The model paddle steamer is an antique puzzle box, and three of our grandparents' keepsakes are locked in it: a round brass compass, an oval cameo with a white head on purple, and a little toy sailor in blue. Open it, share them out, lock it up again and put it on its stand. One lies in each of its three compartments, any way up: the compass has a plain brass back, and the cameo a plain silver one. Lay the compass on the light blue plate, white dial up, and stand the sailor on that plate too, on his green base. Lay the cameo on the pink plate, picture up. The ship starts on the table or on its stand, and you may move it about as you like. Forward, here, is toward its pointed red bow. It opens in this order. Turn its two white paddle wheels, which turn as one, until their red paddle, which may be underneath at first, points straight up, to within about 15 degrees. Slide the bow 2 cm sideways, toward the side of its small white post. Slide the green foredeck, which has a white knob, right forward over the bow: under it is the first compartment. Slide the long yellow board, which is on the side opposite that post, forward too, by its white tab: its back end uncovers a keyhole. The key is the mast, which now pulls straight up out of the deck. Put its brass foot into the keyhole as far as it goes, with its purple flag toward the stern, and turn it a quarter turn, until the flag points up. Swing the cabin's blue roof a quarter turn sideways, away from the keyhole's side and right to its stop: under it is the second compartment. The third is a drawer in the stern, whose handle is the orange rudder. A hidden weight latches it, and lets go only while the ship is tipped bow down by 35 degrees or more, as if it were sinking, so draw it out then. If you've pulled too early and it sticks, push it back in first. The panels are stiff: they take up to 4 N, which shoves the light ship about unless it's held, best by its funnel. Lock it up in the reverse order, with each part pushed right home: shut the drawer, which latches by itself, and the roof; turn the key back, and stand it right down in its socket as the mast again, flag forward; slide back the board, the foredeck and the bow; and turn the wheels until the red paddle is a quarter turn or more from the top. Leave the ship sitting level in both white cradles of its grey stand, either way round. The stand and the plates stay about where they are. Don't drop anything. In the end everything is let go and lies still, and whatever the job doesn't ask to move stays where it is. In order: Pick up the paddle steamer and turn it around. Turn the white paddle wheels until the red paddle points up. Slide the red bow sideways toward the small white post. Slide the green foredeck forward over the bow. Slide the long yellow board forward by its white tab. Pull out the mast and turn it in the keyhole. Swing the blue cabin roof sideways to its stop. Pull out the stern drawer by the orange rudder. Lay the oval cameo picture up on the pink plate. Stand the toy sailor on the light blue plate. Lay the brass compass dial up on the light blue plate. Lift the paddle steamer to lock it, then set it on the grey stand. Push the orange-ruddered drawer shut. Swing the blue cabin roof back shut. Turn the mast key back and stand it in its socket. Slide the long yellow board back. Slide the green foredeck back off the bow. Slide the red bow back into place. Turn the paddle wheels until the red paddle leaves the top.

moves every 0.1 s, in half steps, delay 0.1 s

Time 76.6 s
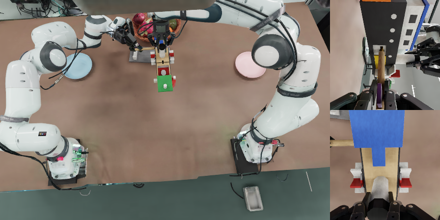C570 R496710407502595469600501509030e591632358 L466728425577499437503400506013e368678372

R498500494 L506500498510502501490
R496500494 L504502496520502502490
R496498494 L504502496536502503490
R494498494 L502502494552502506490
R495498492 L500502494561502509490
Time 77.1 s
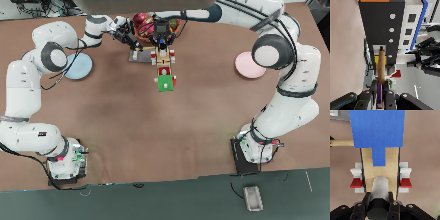C570 R497710407503595469600500509031e591632358 L467729426578504437502400497013e368675371

R493498491 L499500488567502511490
R493498491 L495502482567502511490
R491498493 L494506477567504511490
R491498493 L492510475567504511490
R491498493 L490512473565504511490
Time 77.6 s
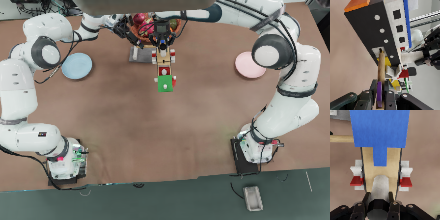C570 R497710407503595469600499509031e591632358 L468727428578528444506408462013e369661367

R491498493 L488512473565504511490
R489498493 L486512475565504513490
R488498495 L484512473565504513490
R488498495 L482512473565504513490
R488498495 L482512473565504515490
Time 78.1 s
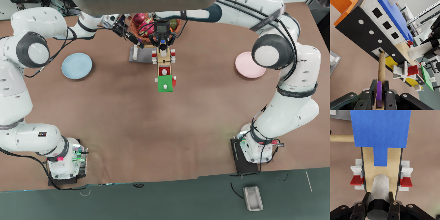C570 R497711407504595469600499509031e591632358 L468728428577548459509427432013e369644358

R488498495 L482510473565504515490
R488498495 L482510473563504513490
R488498495 L482510473563504511490
R488498495 L482510475561502511490
R488498495 L480510474561502511490
